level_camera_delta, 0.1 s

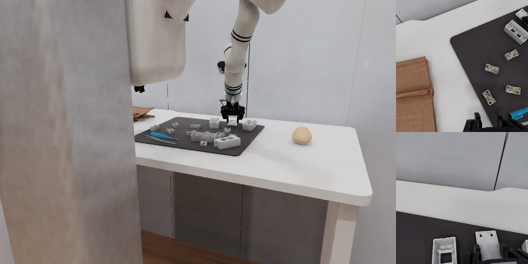R 135 265 1091, 10 77 64, 99 0 -16, 34. L -213 138 1044, 20 97 17, 65 0 -76, 27. Camera 295, 0 28 96, 100 0 0

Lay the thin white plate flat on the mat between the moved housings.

R498507498500501500493 L500500500500500500501
